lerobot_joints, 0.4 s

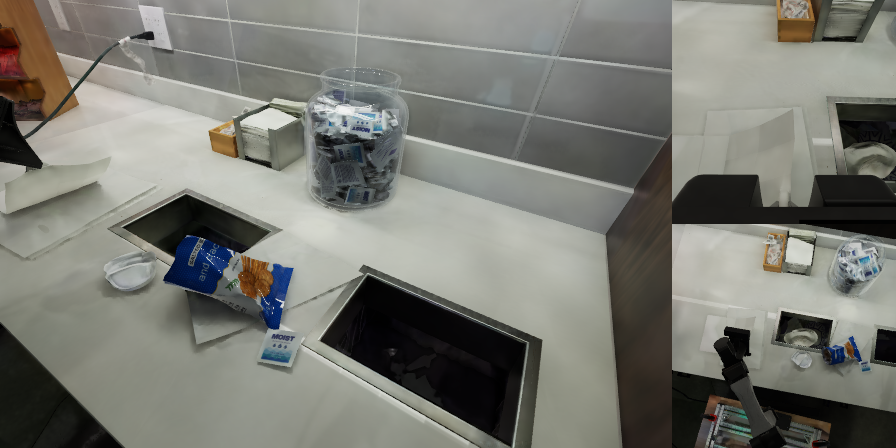R joints 42 76 67 -37 30 25, 295 174 127, 78 3 -63, 7 -100 3, 7. Camera 165 -571 410, 66 44 -60, 57 -82 3
{"j1.pos": 42.1, "j2.pos": 75.5, "j3.pos": 66.7, "j4.pos": -37.3, "j5.pos": 29.8, "j6.pos": 24.8, "grip.pos": 9}

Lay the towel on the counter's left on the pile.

{"j1.pos": 31.6, "j2.pos": 64.3, "j3.pos": 47.2, "j4.pos": -21.9, "j5.pos": 22.4, "j6.pos": 16.2, "grip.pos": 0}
